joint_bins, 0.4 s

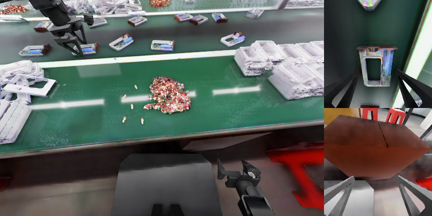R joints 55 7 -8 -116 -3 -1 3, 243 -284 -255, 86 -9 -51, -2 -99 15, 99. L joints 99 -39 -114 40 81 -78 -57, 662 368 12, 1 -8 -100, -98 -20 0, 84. Torso joints 200. Base. Camera 219 25 265, 50 0 -87, 0 -100 0

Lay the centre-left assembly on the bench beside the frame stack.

128 128 128 128 128 128 128 253 128 128 130 128 128 128 128 219 128 128 128 128
